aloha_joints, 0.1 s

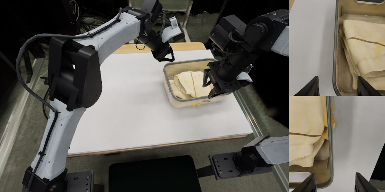R joints 22 82 71 -76 -4 107, 228 -207 152, 4 10 -99, -100 -9 -5, 44. L joints -36 138 129 -47 34 35, 419 -113 141, 5 -73 -68, -99 -11 5, 45. Camera -31 75 563, 52 -11 -84, -12 -99 6
[-0.633, 2.408, 2.258, -0.819, 0.588, 0.617, 0.46, 0.379, 1.424, 1.242, -1.321, -0.073, 1.860, 0.45]

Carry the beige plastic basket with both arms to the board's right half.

[-0.606, 2.329, 2.189, -0.840, 0.630, 0.643, 0.46, 0.370, 1.427, 1.316, -1.359, -0.076, 1.843, 0.46]
